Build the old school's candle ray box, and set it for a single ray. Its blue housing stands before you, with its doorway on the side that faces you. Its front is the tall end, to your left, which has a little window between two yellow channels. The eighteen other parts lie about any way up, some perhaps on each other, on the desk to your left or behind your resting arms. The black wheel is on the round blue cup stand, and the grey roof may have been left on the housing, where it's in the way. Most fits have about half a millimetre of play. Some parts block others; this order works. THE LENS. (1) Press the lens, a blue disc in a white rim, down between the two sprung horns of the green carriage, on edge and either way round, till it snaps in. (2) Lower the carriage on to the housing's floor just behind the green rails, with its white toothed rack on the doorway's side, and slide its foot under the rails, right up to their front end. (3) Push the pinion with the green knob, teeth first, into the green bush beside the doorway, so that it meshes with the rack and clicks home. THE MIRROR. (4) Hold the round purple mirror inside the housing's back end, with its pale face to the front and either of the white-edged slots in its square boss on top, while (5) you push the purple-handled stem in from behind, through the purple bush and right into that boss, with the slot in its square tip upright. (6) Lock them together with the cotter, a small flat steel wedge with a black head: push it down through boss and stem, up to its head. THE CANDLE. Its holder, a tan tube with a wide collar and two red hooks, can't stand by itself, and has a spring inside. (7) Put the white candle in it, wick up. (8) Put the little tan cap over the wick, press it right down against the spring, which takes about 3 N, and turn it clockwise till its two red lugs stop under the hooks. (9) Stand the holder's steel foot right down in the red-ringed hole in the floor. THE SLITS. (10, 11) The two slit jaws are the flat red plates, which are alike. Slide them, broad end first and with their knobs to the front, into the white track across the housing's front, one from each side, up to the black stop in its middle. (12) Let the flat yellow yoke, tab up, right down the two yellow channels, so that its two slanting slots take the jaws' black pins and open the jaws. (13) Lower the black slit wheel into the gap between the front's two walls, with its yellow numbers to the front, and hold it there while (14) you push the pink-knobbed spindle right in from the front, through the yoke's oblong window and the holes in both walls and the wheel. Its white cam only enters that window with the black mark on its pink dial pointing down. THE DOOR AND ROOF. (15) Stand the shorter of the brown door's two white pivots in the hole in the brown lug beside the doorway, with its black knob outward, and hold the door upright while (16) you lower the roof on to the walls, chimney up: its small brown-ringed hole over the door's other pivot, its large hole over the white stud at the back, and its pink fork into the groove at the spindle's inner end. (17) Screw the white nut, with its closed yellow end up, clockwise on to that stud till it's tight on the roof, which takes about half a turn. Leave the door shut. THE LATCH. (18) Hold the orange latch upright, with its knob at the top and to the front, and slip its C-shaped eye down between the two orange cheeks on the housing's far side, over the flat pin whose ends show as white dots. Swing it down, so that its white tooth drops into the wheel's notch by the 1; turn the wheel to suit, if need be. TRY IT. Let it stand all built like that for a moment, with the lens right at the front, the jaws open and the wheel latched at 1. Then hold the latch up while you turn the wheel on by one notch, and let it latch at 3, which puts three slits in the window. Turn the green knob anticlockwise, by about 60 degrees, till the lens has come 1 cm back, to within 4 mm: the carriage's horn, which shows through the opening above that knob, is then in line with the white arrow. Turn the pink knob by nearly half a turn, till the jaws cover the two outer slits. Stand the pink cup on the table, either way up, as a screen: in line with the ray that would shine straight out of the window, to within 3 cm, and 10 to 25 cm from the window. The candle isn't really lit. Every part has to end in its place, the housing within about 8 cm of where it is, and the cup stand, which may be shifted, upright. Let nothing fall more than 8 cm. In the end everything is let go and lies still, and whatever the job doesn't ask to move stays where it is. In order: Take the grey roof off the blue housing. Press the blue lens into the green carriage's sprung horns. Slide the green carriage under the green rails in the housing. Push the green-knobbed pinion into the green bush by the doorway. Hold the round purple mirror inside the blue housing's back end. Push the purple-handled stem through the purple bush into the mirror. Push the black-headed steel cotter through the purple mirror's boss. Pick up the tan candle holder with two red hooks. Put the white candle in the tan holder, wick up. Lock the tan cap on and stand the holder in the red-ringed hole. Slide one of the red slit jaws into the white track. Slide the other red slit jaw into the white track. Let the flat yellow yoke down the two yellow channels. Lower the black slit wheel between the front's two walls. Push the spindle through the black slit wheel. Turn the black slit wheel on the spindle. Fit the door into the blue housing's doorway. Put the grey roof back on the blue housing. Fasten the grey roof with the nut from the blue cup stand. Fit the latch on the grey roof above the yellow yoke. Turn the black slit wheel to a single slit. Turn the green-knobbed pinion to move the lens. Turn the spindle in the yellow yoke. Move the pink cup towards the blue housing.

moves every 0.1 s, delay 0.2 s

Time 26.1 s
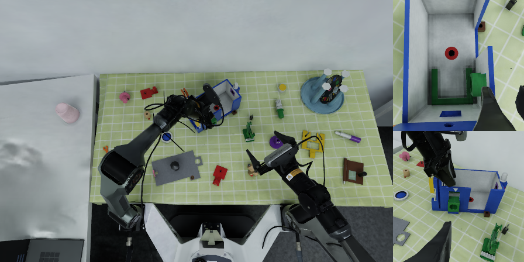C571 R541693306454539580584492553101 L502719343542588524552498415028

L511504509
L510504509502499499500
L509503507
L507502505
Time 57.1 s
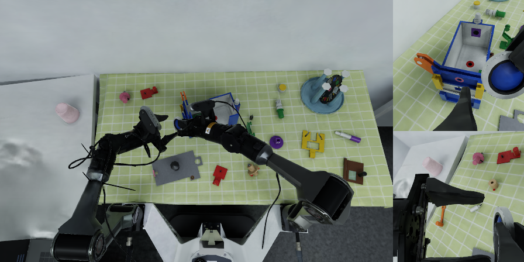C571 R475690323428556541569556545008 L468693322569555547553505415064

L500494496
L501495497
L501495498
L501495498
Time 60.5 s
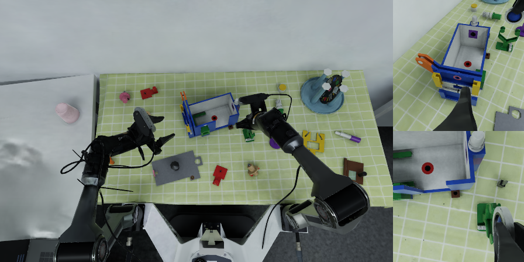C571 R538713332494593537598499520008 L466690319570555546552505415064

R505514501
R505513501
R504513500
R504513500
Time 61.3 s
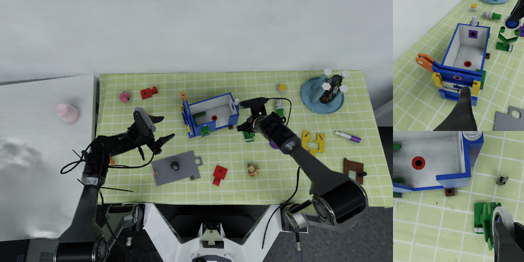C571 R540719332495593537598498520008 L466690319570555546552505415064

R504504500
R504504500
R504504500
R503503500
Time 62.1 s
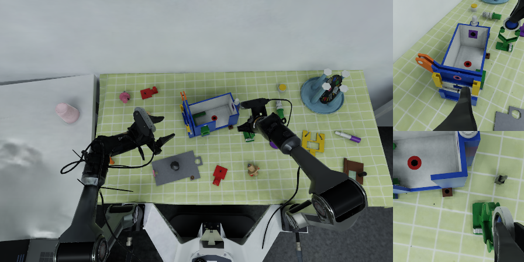C571 R541721332495593537598498519008 L466690319570555546552505415064

hold
R499500500
R499500499
R499499499499499501493
hold
R498500499500499502493
R498499498
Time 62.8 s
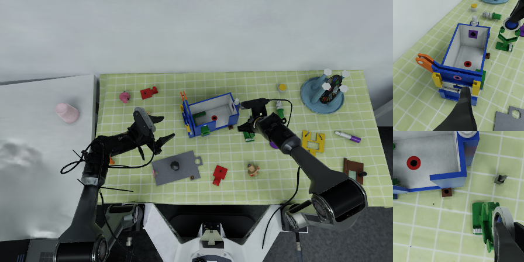C571 R541721332495593537598498518008 L466690319570555546552505415064

R498499498
R498499499
R499500500
R499501500
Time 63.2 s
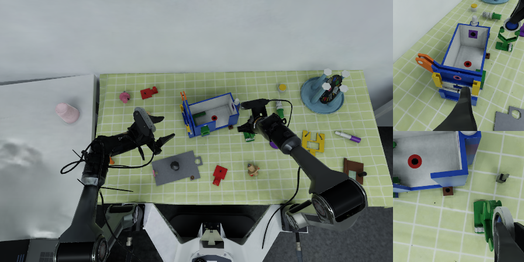C571 R541722332494593536598499519008 L466690319570555546552505415064

R499503500
R499503500
R499502500
hold
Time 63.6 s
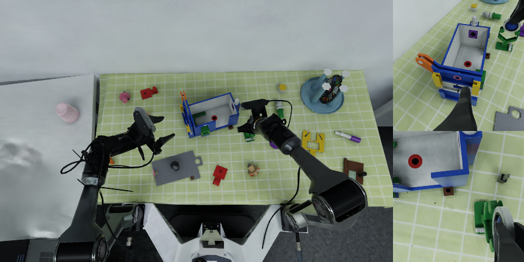C571 R541722332494593537598499519008 L466690319570555546552505415064

hold
hold
R500505500
R500508500499499501493
R500511500
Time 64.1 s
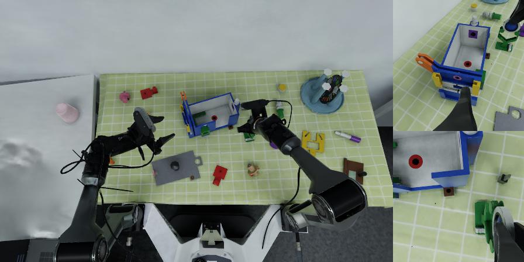C571 R540722332493593537598499519008 L466690319570555546552505415064

R500511500
R500515498
R501517498
R501515497
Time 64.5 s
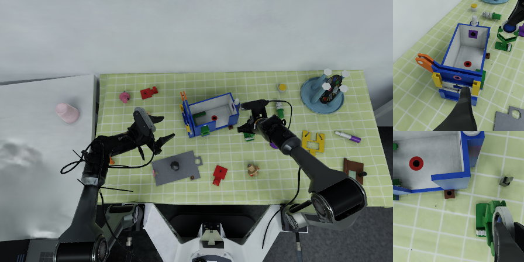C571 R540724333492592539598501520008 L466690319570555546552505415064

R502513496
R501511497
R501510498
R501510499
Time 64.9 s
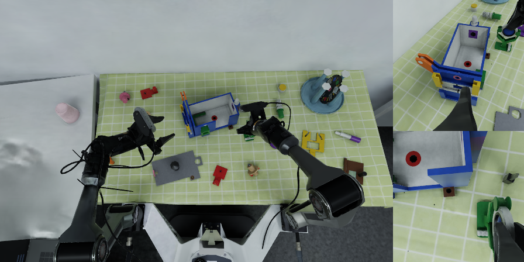C571 R540728332492593537598500520008 L466690319570555546552505415064

R501510500500500500493
R500507501
R500504501
hold
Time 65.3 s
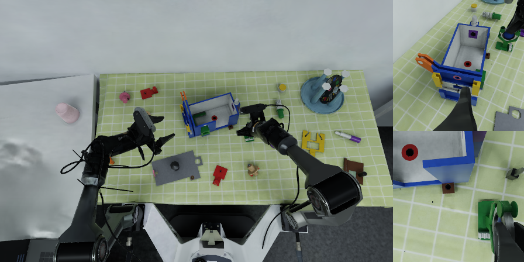C571 R540731332492593536598501521008 L466690319570555546552505415064

hold
hold
hold
hold
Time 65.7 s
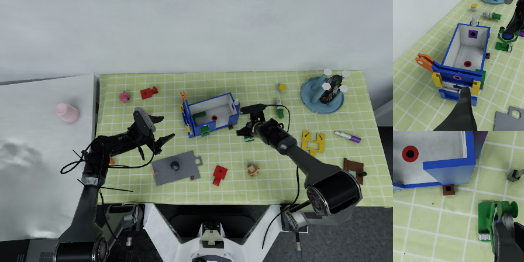C571 R540732332491593537598501521008 L466690319570555546552505415064

hold
R501491499
R501481499
R501472499
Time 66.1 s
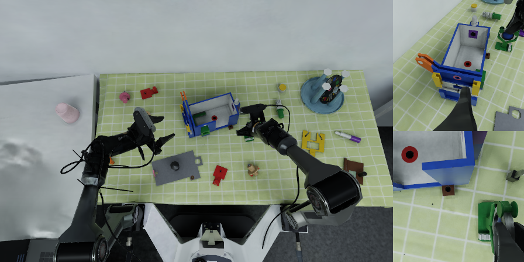C571 R540732332492592537598501520008 L466690319570555546552505415064

R500464500
R494454505502499501493
R491447506
R482441509502498501493
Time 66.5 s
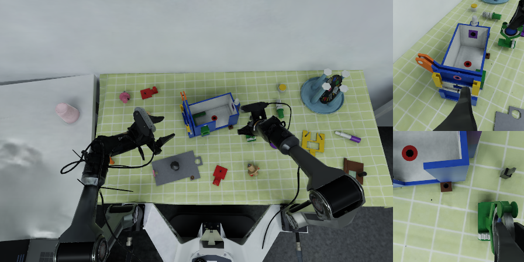C571 R541726332494593535598499520008 L466690319570555546552505415064

R475438511502497502493
R466442513502497502493
R461449513501497502493
R458464514500497502493
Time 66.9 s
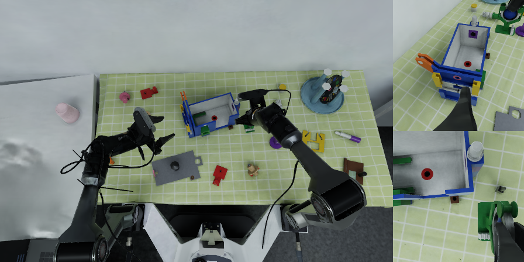C571 R536709336493593537598499521008 L466690319570555546552505415064

R459475515501497502493
R460481515502497502493
R461493515501497502493
R462503515501497501493
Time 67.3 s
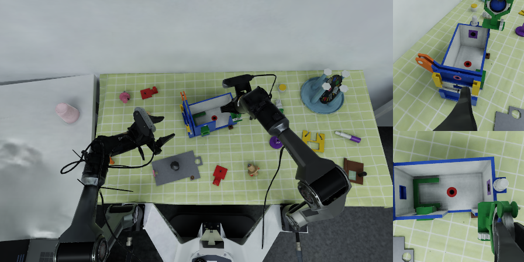C571 R523699343490592537597500524008 L466690319570555546552505415064

R464509514
R468517511
R471522510501498501493
R476517508
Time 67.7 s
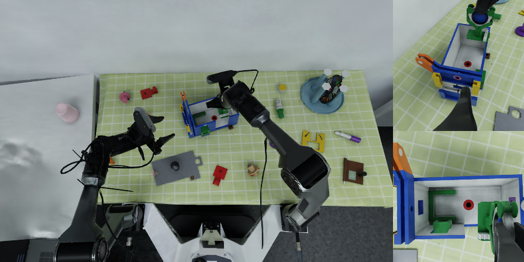C571 R512703348490593536596500526008 L466690319570555546552505415064

R481517507502498502493
R485516505503499502493
R487515504503499502493
R491516501
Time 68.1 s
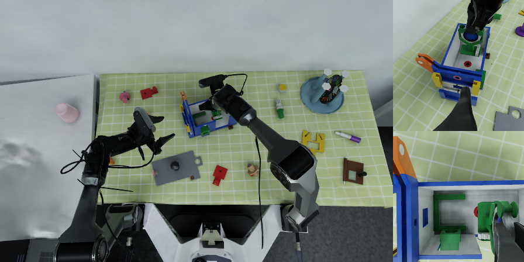C571 R506713350490593535596500527008 L466690319570555546552505415064

R493513500
R494509500
R495504500
R495502500
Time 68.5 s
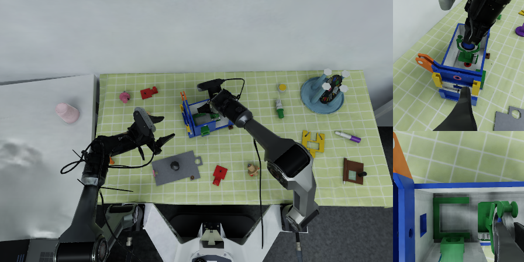C571 R504720351490593535596500527008 L466690319570555546552505415064

R495501500
R495502500
R495502500
R495503500
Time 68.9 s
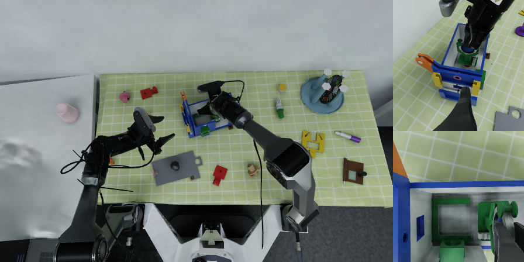C571 R504724351490593536596500527008 L466690319570555546552505415064

R495500500
R495497499
R496495499
R496494499
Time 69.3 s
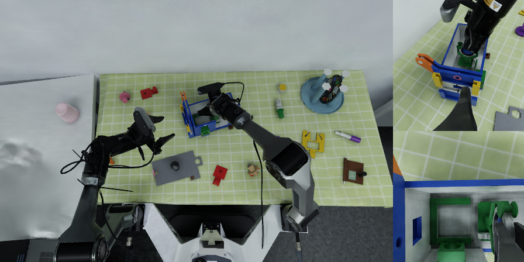C571 R504726351490593536596500527008 L466690319570555546552505415064

R495493500
R495493500
R496493500
R497493501
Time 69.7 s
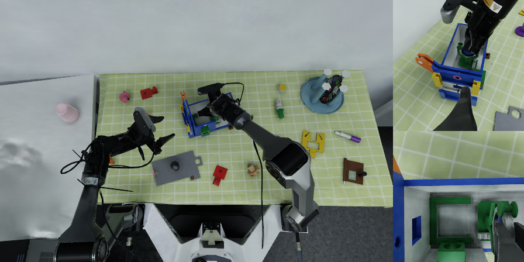C571 R504727351490593536596500528008 L466690319570555546552505415064

R498494501
R498494501
R499495501
R499496501
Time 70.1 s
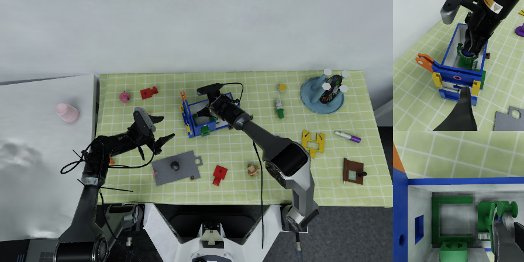C571 R504726350490593536596500528008 L466690319570555546552505415064

R499498501
hold
hold
hold
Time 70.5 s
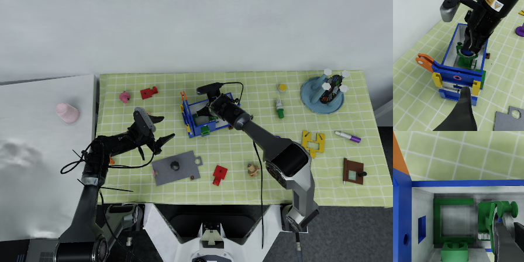C571 R503725351489592537596500528008 L466690319570555546552505415064

hold
R500503500
R500505500
R499507499
R499510498499499500493
R500512497
R501515497
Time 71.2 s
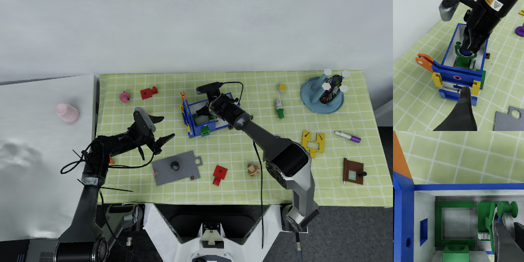C571 R502725351488592538596501528008 L466690319570555546552505415064

R500514495
R498512494498500498493
R497511494497500498493
R496511494497500498493
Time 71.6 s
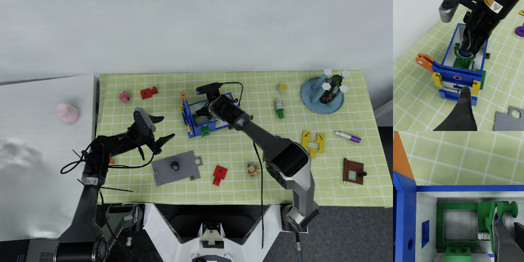C571 R502725351487591539596502529008 L466690319570555546552505415064

R496510495498500498493
R496508495
R498507496
R500507497
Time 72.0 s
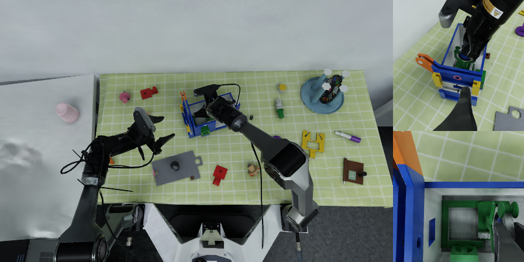C571 R500727350487592538596501530008 L466690319570555546552505415064

R502507498498500498493
R503507498498500498493
R503507498497500498493
R503507498497500498493
R502506498
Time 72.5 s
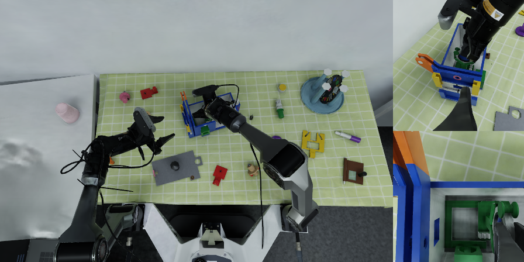C571 R499727350487591538596501530008 L466690319570555546552505415064

R501506498
R501505498
R501505498
R501504499
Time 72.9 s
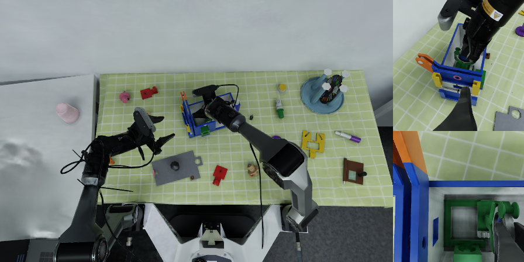C571 R499727350488592538596501529008 L466690319570555546552505415064

R501504499
R501504499
R501503499
R501503500
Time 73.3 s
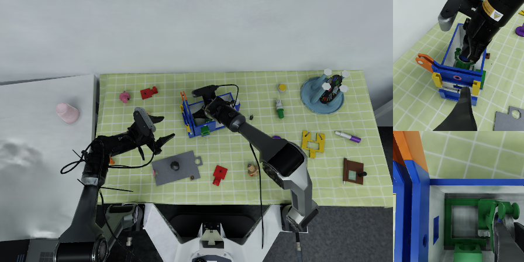C571 R499727349488592537595501530008 L466690319570555546552505415064

R501503500
R500503500
R501503500
R501502500
R500502500
R500502500
R501502500
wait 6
R503501501
R506501502
R506501502
R508502502
R510502503
R512502503
R514502503
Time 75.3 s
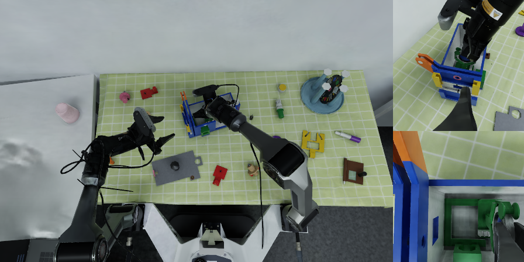C571 R499727350487592537595502530008 L466690319570555546552505415064

R513502502
R512502501
R511502500
R511502500
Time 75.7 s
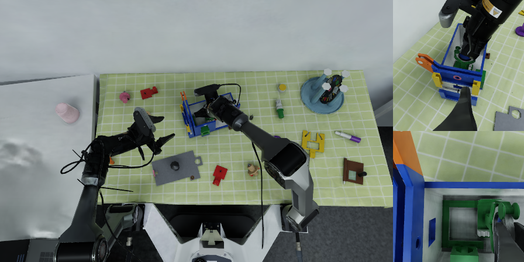C571 R500727351485592537595503530008 L466690319570555546552505415064

R511502500
R509502500
R507502499
R505501499
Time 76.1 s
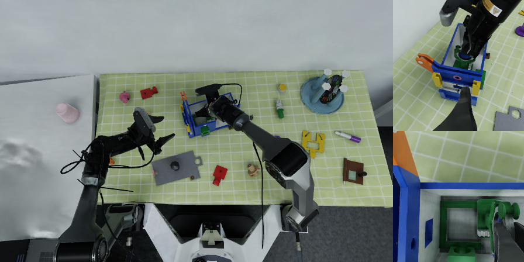C571 R501727351485592537595503530008 L466690319570555546552505415064

R503501498
R502501499
R501501499
R499498499
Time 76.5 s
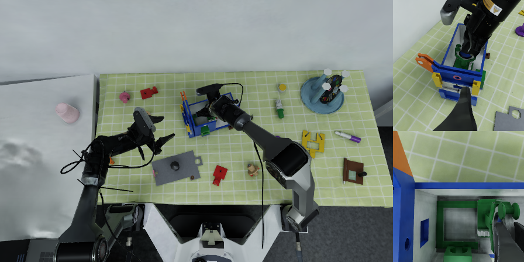C571 R502727351486592537595502530008 L466690319570555546552505415064

R496496500
R496497500
R496497500
R496497500
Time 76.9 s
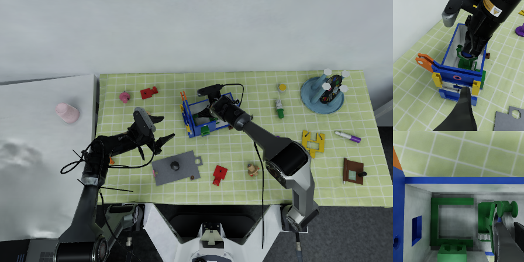C571 R504728351488592536595500530008 L466690319570555546552505415064

R496497500
R496500500
R496502500499500500493
R494502499
R491501498
R490501497
R489501497
R487501496
R485501496
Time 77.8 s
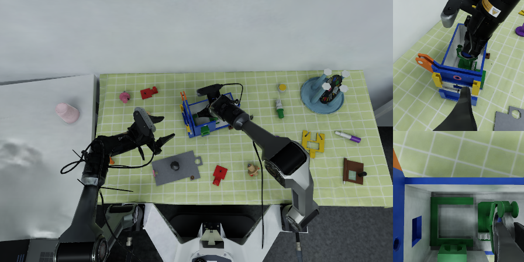C571 R503728351489593536596500529008 L466690319570555546552505415064

R487501496
R489501497
R491501498
R492501498
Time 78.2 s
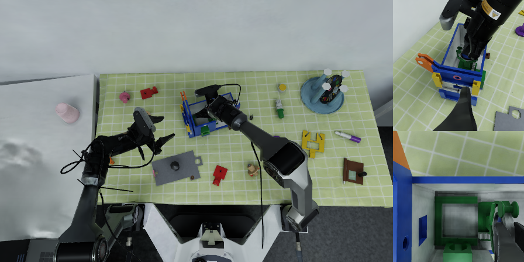C571 R502728350490593535596499529008 L466690319570555546552505415064

R492501498
R492501498
R493501499
R494501499
R496501500
R498501500
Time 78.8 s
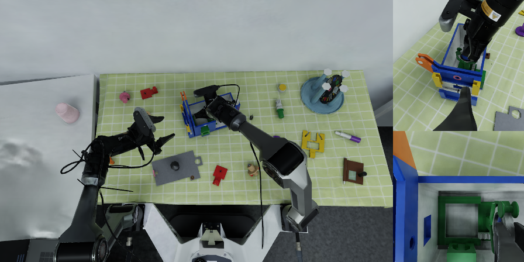C571 R501728350490593535595499530008 L466690319570555546552505415064

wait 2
R494500499
R490500497
R487500496
R486500495
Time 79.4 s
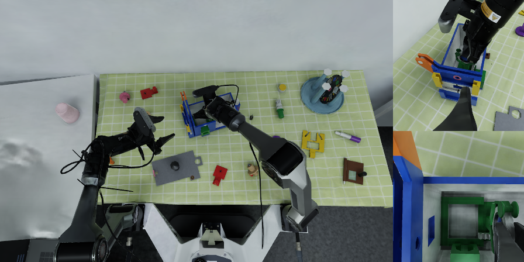C571 R499728349489593536595500530008 L466690319570555546552505415064

R483499494500500501493
R482499494
R490499497
R493499497
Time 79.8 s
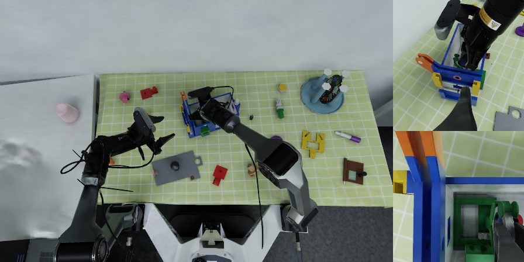C571 R494728348489593536596500530008 L466690319570555546552505415064

R494499497
R493499497499500500493
R492499497
R493499497
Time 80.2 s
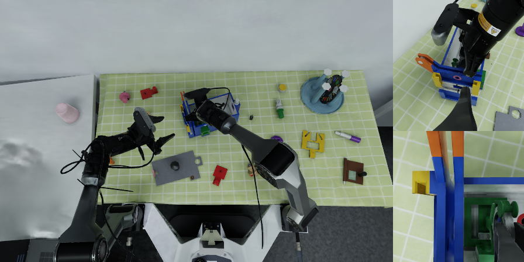C571 R491728347488593536596501529008 L466690319570555546552505415064

R492499497
R493499497
R496499498
R498499499
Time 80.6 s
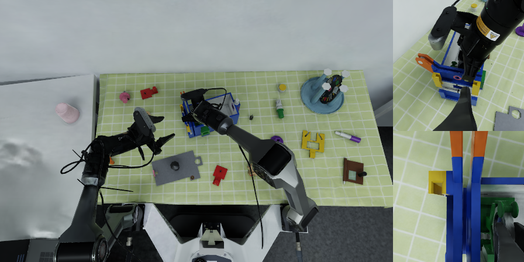C571 R489728346488593535596501530008 L466690319570555546552505415064

R498499499
R497499499
R498499499
R498499499
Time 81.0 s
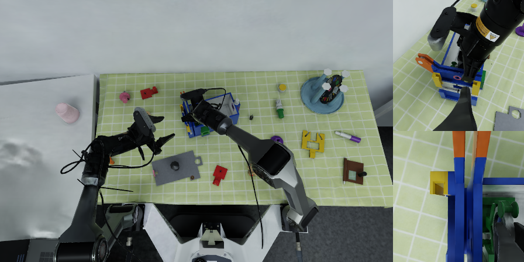C571 R489728346489593535596500529008 L466690319570555546552505415064

R498499499
R498499499
R498499499
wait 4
R499500500
R500500500
R500500500500500500514
R500500500500500500505
hold
R501498501
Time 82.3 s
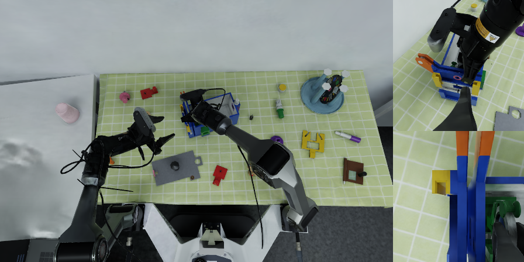C571 R488729346489593535596500529013 L466690319570555546552505415064

R501497502
R501497502
R501497502
R501494500
R502490498
R503484496
R504478493
R505468491
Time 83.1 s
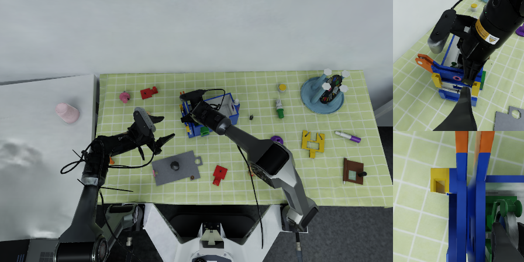C571 R488729346489593534596500529012 L466690319570555546552505415064

R507462491
R506467495
R505474500
R507483505
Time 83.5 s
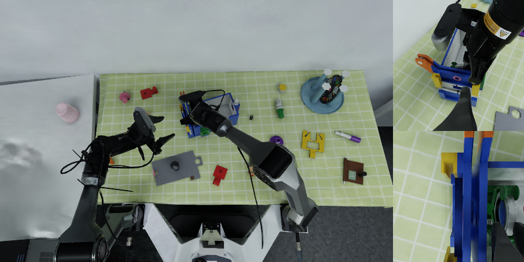C571 R488724341490594532595500530012 L466690319570555546552505415064

R509487507
R509487507
R508487507
R507489506
